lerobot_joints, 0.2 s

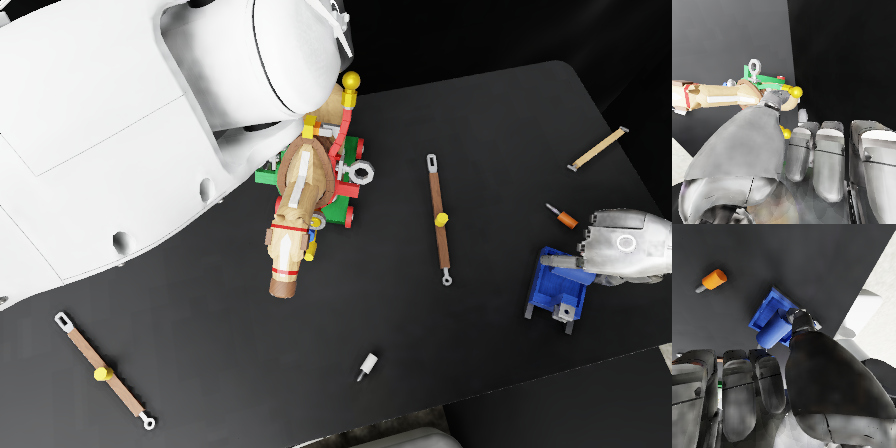R joints 80 -81 -17 93 -145 -19 28, 351 -372 60, 14 -12 -98, -59 -81 2, 60, tips -47 -67 197, -44 -138 197, -18 -80 94, 2 -81 88, 23 -81 82. L joints 129 -16 -34 80 -114 20 6, 590 23 340, 53 36 -76, 58 -82 1, 31, tips -41 80 195, -40 119 195, -17 77 97, 3 78 91, 24 78 85. Camera 265 36 727, 33 -7 -94, -21 -98 0
{"right_j1.pos": 79.7, "right_j2.pos": -81.0, "right_j3.pos": -16.6, "right_j4.pos": 92.5, "right_j5.pos": -144.6, "right_j6.pos": -19.4, "right_j7.pos": 28.4, "right_grip.pos": 63, "right_thumb_x.pos": -47.2, "right_thumb_y.pos": -66.8, "right_thumb_z.pos": 197.3, "right_index_x.pos": -44.3, "right_index_y.pos": -137.9, "right_index_z.pos": 197.3, "right_middle_x.pos": -18.3, "right_middle_y.pos": -79.7, "right_middle_z.pos": 93.9, "right_ring_x.pos": 1.8, "right_ring_y.pos": -80.6, "right_ring_z.pos": 87.8, "right_little_x.pos": 22.9, "right_little_y.pos": -81.2, "right_little_z.pos": 81.8, "left_j1.pos": 128.8, "left_j2.pos": -15.8, "left_j3.pos": -33.9, "left_j4.pos": 80.3, "left_j5.pos": -113.9, "left_j6.pos": 19.9, "left_j7.pos": 6.1, "left_grip.pos": 33, "left_thumb_x.pos": -40.9, "left_thumb_y.pos": 80.0, "left_thumb_z.pos": 194.6, "left_index_x.pos": -39.6, "left_index_y.pos": 118.6, "left_index_z.pos": 195.3, "left_middle_x.pos": -17.2, "left_middle_y.pos": 77.3, "left_middle_z.pos": 97.4, "left_ring_x.pos": 2.6, "left_ring_y.pos": 77.6, "left_ring_z.pos": 91.5, "left_little_x.pos": 24.1, "left_little_y.pos": 78.3, "left_little_z.pos": 85.1}

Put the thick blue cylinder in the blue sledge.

{"right_j1.pos": 79.5, "right_j2.pos": -80.5, "right_j3.pos": -16.7, "right_j4.pos": 91.9, "right_j5.pos": -144.4, "right_j6.pos": -19.5, "right_j7.pos": 28.4, "right_grip.pos": 18, "right_thumb_x.pos": -47.2, "right_thumb_y.pos": -66.8, "right_thumb_z.pos": 197.3, "right_index_x.pos": -44.3, "right_index_y.pos": -138.0, "right_index_z.pos": 197.3, "right_middle_x.pos": -18.3, "right_middle_y.pos": -79.7, "right_middle_z.pos": 93.9, "right_ring_x.pos": 1.8, "right_ring_y.pos": -80.6, "right_ring_z.pos": 87.8, "right_little_x.pos": 23.0, "right_little_y.pos": -81.1, "right_little_z.pos": 81.9, "left_j1.pos": 128.8, "left_j2.pos": -15.8, "left_j3.pos": -33.9, "left_j4.pos": 80.3, "left_j5.pos": -113.9, "left_j6.pos": 19.9, "left_j7.pos": 6.1, "left_grip.pos": 34, "left_thumb_x.pos": -40.9, "left_thumb_y.pos": 80.2, "left_thumb_z.pos": 194.6, "left_index_x.pos": -39.5, "left_index_y.pos": 118.3, "left_index_z.pos": 195.2, "left_middle_x.pos": -17.2, "left_middle_y.pos": 77.3, "left_middle_z.pos": 97.4, "left_ring_x.pos": 2.6, "left_ring_y.pos": 77.6, "left_ring_z.pos": 91.4, "left_little_x.pos": 24.0, "left_little_y.pos": 78.4, "left_little_z.pos": 85.0}
